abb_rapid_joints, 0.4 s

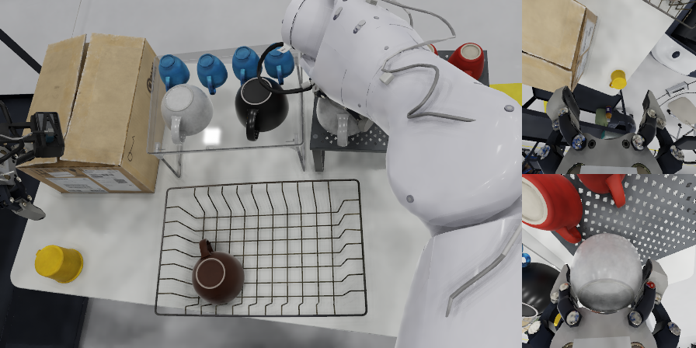R joints 25 -74 -36 -50 63 51 37, 563 -210 177, 12 -8 -99, -54 -84 0, 103. L joints -6 -20 -13 -107 9 -30 -82, 382 307 264, 4 -9 -100, -91 -41 0, 106. Camera 155 -209 887, 36 19 -91, 6 -98 -18
T_ROB_R: MoveAbsJ [25.4,-73.7,-35.7,-49.6,63.0,50.8,36.7], vmax, fine, tool0;
T_ROB_R: g_MoveTo 103.4;
T_ROB_L: MoveAbsJ [-6.1,-20.5,-13.2,-106.8,9.4,-29.9,-82.2], vmax, fine, tool0;
T_ROB_L: g_MoveTo 105.6;

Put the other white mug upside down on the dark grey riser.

T_ROB_R: MoveAbsJ [22.0,-76.2,-37.9,-45.3,65.6,48.0,35.5], vmax, fine, tool0;
T_ROB_R: g_MoveTo 106.8;
T_ROB_L: g_MoveTo 106.1;
